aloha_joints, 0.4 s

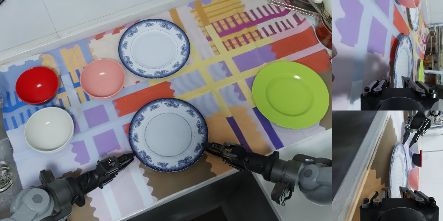R joints -16 12 -81 100 -31 -3 36, 411 -224 26, 71 61 -35, 27 23 94, 27. L joints 15 -46 56 -81 -130 26 11, 462 -23 26, 25 -89 -39, 9 -37 92, 28. Camera 132 12 1004, 39 -16 -90, -39 -92 0
[0.257, -0.798, 0.975, -1.417, -2.272, 0.451, 0.198, 0.31, -0.280, 0.212, -1.405, 1.749, -0.533, -0.052, 0.637, 0.31]

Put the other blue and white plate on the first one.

[0.175, -0.677, 0.963, -1.551, -2.275, 0.432, 0.013, 0.32, -0.250, 0.178, -1.387, 1.633, -0.513, 0.084, 0.665, 0.32]
